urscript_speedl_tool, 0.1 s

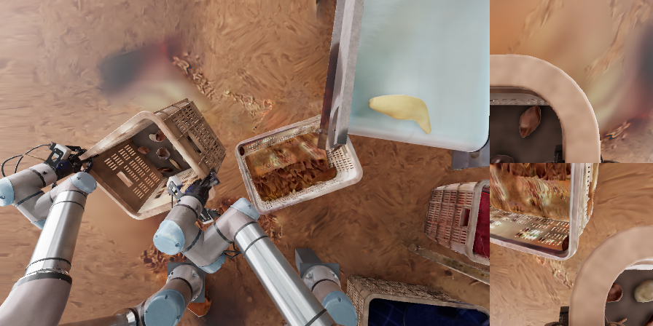R -178 772 34, 14 81 57, -87 38 -33, 24. L -693 840 125, 21 83 51, -46 -38 80, 24. Camera 1290, -6 99 10, 100 6 0

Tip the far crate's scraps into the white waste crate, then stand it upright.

speedl(in_tool([-0.100, -0.260, -0.018, 0.12, -0.26, -0.35]), a=5) # right
rq_move(255) # right
speedl(in_tool([-0.168, -0.042, -0.021, -0.26, -0.17, -0.29]), a=5) # left
rq_move(254) # left
